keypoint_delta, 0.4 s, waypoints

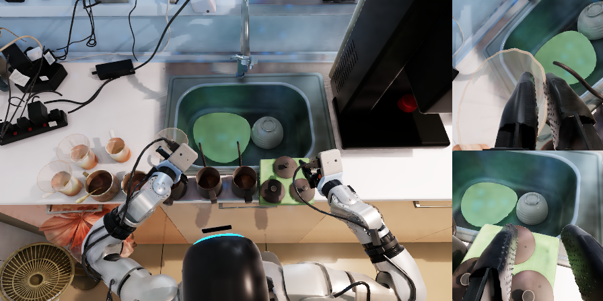R 207 703 308, -23 48 85, 97 1 25, 39. L -135 689 340, 24 47 85, 72 50 -49, 8. Camera 862, -3 90 44, 100 3 0

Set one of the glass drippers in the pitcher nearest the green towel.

R500500500496500499504500501 L568492475569499451592507454
